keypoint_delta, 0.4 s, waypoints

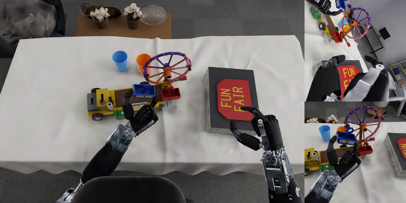R 257 571 214, -60 22 77, 37 -77 52, 45, tips 28 7 146, 17 74 142, 2 26 75, -14 30 76, -32 34 79. L -29 590 302, 15 -72 68, 93 33 15, 69, tips -16 3 143, -7 93 137, 6 33 70, 22 35 69, 39 39 69. Camera 772, 0 91 42, 100 0 0

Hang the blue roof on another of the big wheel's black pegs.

R500500500498504497502496503t500501500i500500500m500500500 L505506503452489500537521514t500500500i500500500
